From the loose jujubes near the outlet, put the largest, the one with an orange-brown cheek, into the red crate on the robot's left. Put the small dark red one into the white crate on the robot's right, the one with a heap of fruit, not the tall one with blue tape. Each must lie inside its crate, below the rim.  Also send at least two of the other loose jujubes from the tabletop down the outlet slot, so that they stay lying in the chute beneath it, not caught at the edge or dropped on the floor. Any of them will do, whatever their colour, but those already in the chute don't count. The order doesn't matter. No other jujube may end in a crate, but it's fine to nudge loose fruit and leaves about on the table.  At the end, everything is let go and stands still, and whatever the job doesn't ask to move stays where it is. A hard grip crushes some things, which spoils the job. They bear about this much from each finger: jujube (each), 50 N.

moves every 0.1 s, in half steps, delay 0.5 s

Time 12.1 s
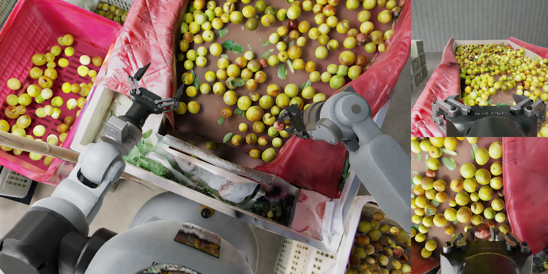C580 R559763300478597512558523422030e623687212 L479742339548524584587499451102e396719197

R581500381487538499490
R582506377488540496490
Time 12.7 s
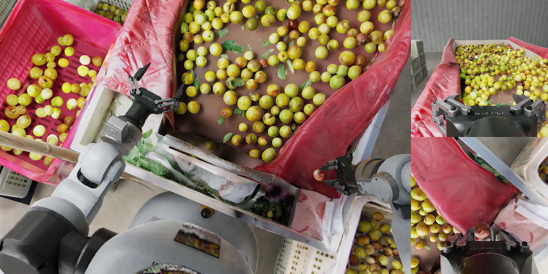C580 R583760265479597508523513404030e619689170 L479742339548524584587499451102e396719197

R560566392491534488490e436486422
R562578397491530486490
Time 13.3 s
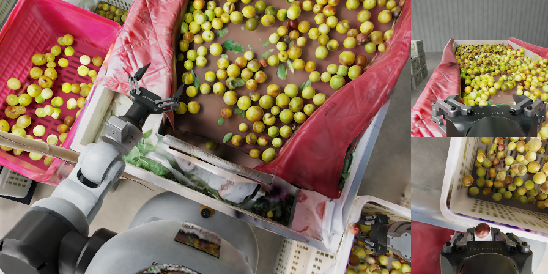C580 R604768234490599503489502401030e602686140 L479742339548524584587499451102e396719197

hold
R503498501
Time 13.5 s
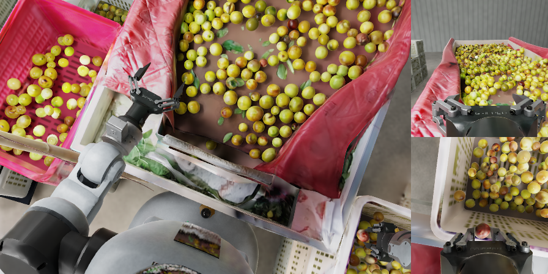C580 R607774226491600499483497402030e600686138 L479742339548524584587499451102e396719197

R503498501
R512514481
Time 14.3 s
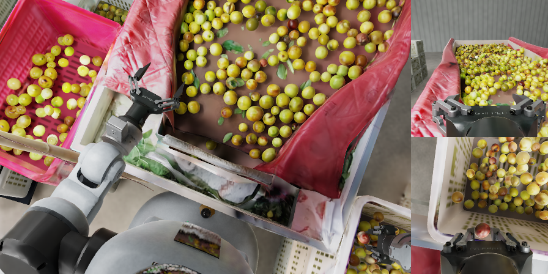C580 R612775227497600504485504401029e597687135 L479742339548524584587499451102e396719197

R500628494
R499616496
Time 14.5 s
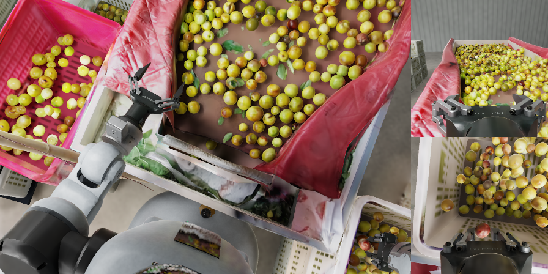C580 R616785220500600503478502402029e595686133 L479742339548524584587499451102e396719197

R497602497
R498572501
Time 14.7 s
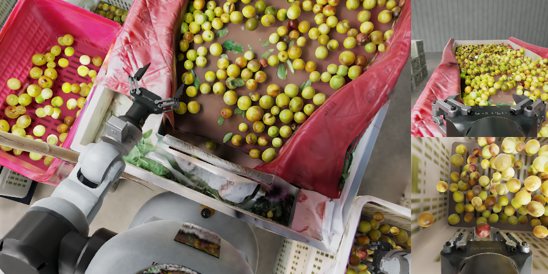C580 R616798217501600500474501403029e595687134 L479742339548524584587499451102e396719197

R499550498
R501524502
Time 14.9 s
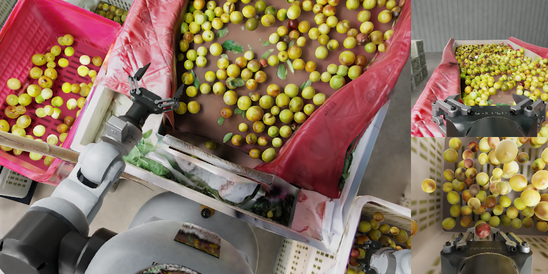C580 R616810217501600500473500404029e596692137 L479742339548524584587499451102e396719197

R498510501e490512502
hold
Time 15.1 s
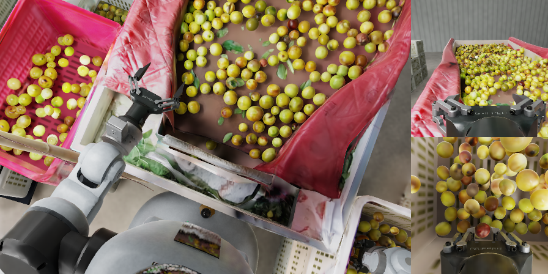C580 R616821216501600500473500404029e595698140 L479742339548524584587499451102e396719197

hold
hold
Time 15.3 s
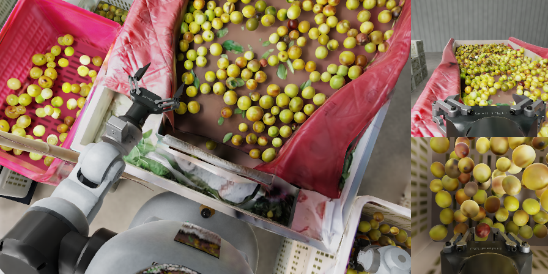C580 R616826216501600500473500404029e594701142 L479742339548524584587499451102e396719197

hold
hold
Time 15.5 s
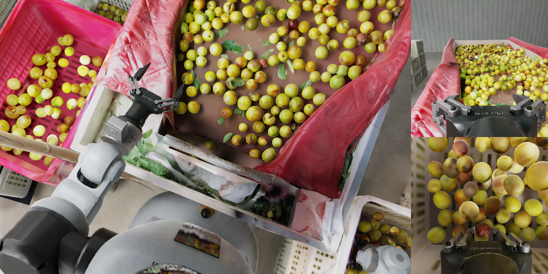C580 R616827216500600499473499404029e593703142 L479742339548524584587499451102e396719197

R502498499500500500514
R500498500500500500513
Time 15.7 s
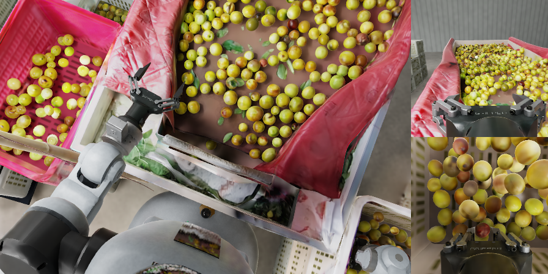C580 R616827216500600499473499404029e593703142 L479742339548524584587499451102e396719197

R500476500500500500510
R499454498
R503416501
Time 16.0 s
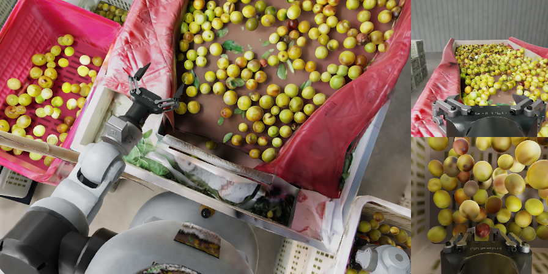C580 R616827216500600499473499404029e593703142 L479742339548524584587499451102e396719197

R500392500
R501376504
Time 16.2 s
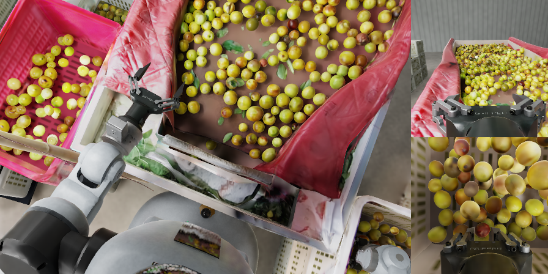C580 R616827216500600499473500404039e593703142 L479742339548524584587499451102e396719197

R499372503e495444465
R499372503e487454466
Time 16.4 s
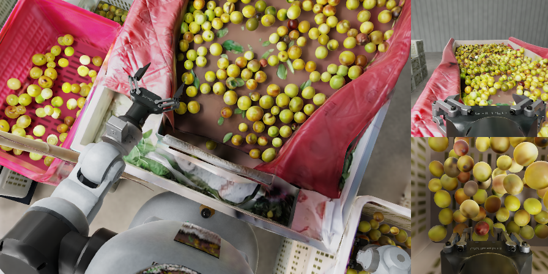C580 R616823216500600499473499404041e594700141 L479742339548524584587499451102e396719197

R498376505
R497396503
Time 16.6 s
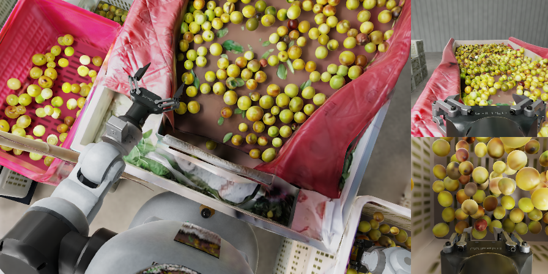C580 R616812216500600499472499404041e595694138 L479742339548524584587499451102e396719197

R500412504
R499442503e503468490
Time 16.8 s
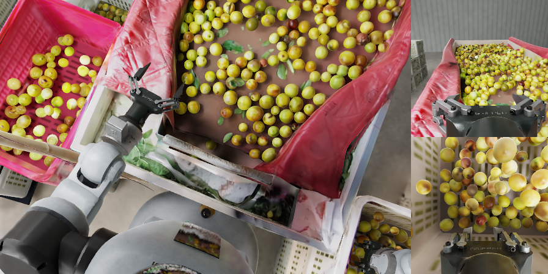C580 R616799216500600499473499404041e595688135 L479742339548524584587499451102e396719197

R501462504e511464496
R499482498
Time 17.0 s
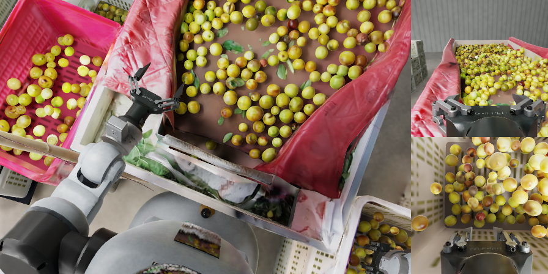C580 R616787216500600499473499404041e594685132 L479742339548524584587499451102e396719197

R499494498
hold
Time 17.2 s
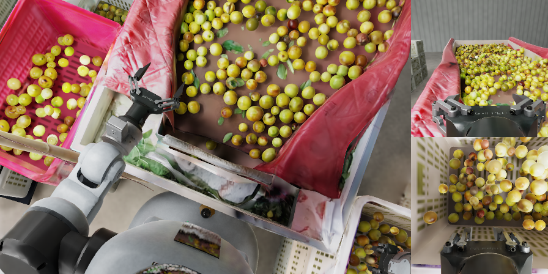C580 R616778216500600499473499404041e593682130 L479742339548524584587499451102e396719197

hold
hold
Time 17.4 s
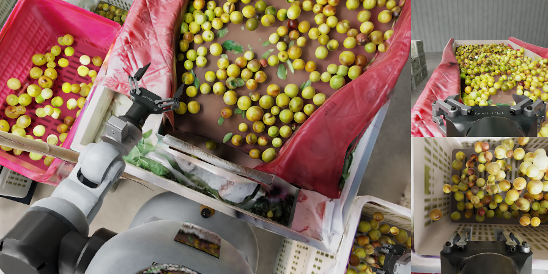C580 R616774216500600500473500404041e593680129 L479742339548524584587499451102e396719197

L501496504501498497500e501502502
L507486512500494489500e505510509
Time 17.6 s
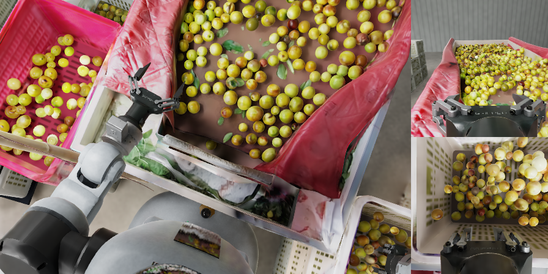C580 R616773216500600500473500404041e594679129 L479742339548524584587499451102e396719197

L516476526502490476500e513520518
L521466537502484467500e521530528
L521470543497478458500e527536537
L522472547492474452500e532542546
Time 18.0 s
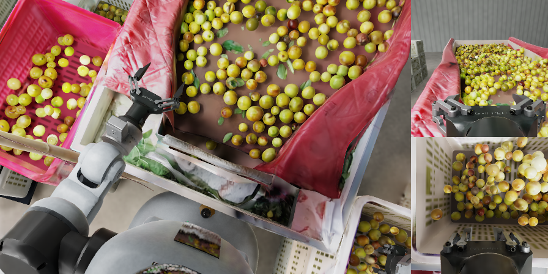C580 R616773216500600500473500404041e594679129 L479742339547524585587499451102e396719197

L523486549486470447500e538544554
L528506545479468444500e542544561
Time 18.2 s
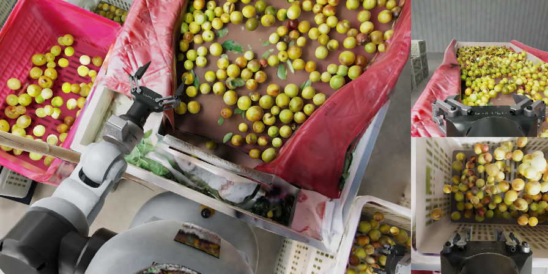C580 R616773216500600499473500404041e594679129 L481739342546519586589492454102e397721199

L539534536470470443500e545544568
L553558523462472444500e549540573
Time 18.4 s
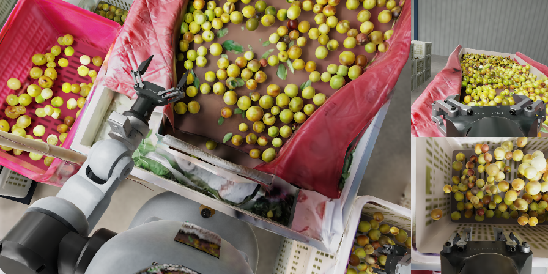C580 R616773216500600499473500404041e594679129 L482735346541513590590478462102e400725203

L569580506453476449500e551536577
L590596483444480455500e551530579
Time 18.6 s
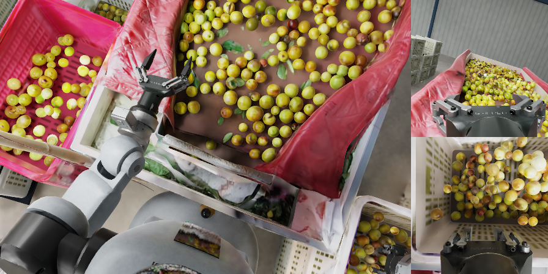C580 R616773216500600499473500404041e594679129 L484733352533510594587459474102e403729208

L606604458440486461500e552524581
L617604432439492468500e551518577
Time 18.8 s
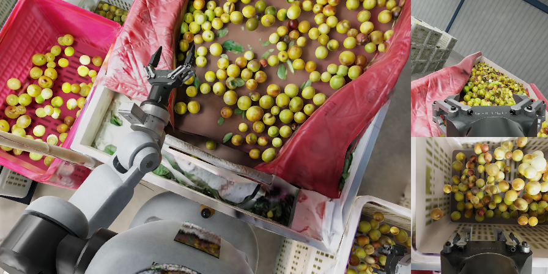C580 R616773216500600499473500404041e594679129 L487736356524515596578439490102e408733215

L617598413438498477500e547512574
L614584399440502482500e546508570
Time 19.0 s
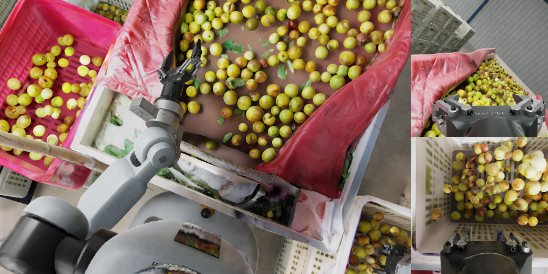C580 R616773216500600499473500404041e594679129 L493745357519527594565424509102e413737223

L600568391446504488500e540504562
L584552393453506494500e535500553
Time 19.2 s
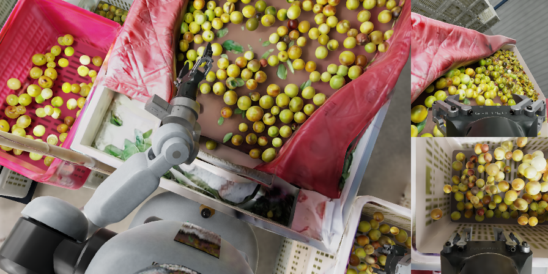C580 R616773216500600499473500404041e594679129 L504756353519545587551420530102e418740231

L563538406461506498500e528498545
L542524431471506498500e519498533
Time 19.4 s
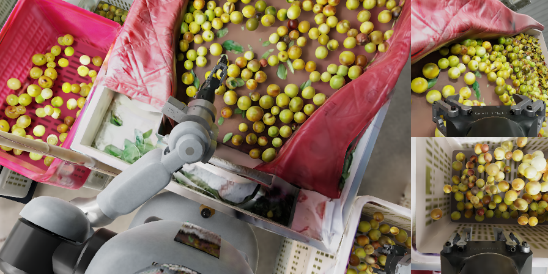C580 R616773216500600499473500404041e594679129 L516767343523563574543425550102e423741238

L523514459485504499500e511498517
L508506486e505500507
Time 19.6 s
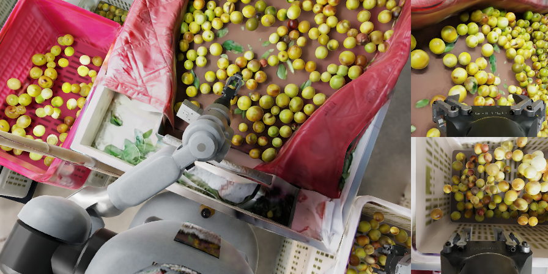C580 R616773216500600499473500404041e594679129 L526775332527575560540435564102e427742245

L503502497
hold
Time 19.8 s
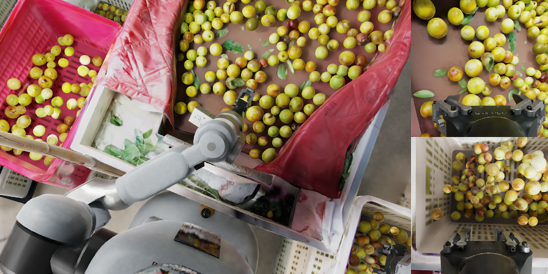C580 R616773216500600499473500404041e594679129 L533779321529583547541445573102e430742250

hold
hold
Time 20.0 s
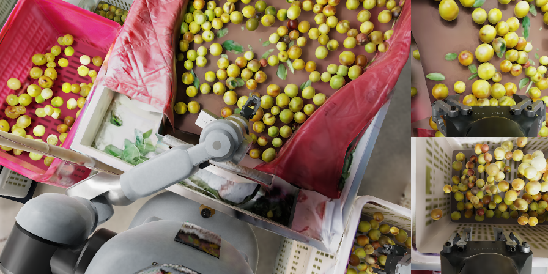C580 R616773216500600499473500404041e594679129 L536781317530586541542449575102e432741252

hold
L500508500500500500492
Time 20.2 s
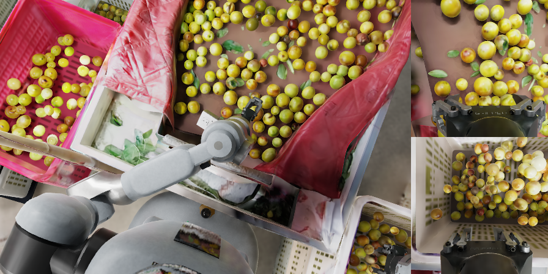C580 R616773216500600499473500404041e594679129 L536781316530586541542449575102e432741252

L499514503500500500492
L500518506500500500484
L503520507500500500484
L504518509500500500484
L504518509501500502484
